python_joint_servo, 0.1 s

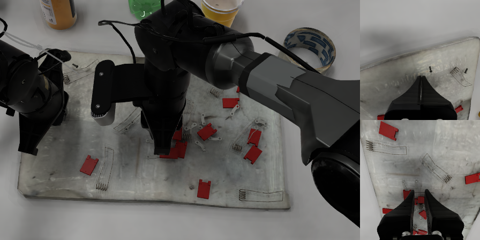R joints 41 126 -94 2 64 -48, 312 -9 51, -5 4 -100, 100 -1 -5, 16. L joints -26 108 -57 4 26 -105, 341 142 27, 25 -12 -96, 94 -22 27, 0. Camera -3 4 710, 44 -6 -89, 0 -100 7
right.servo_j([0.723, 2.202, -1.643, 0.041, 1.120, -0.842])
right.gripper.move(0.016)
left.servo_j([-0.461, 1.893, -1.001, 0.063, 0.459, -1.831])
left.gripper.move(0.000)

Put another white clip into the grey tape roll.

right.servo_j([0.729, 2.198, -1.635, 0.053, 1.108, -0.840])
left.servo_j([-0.455, 1.916, -0.984, 0.061, 0.457, -1.823])
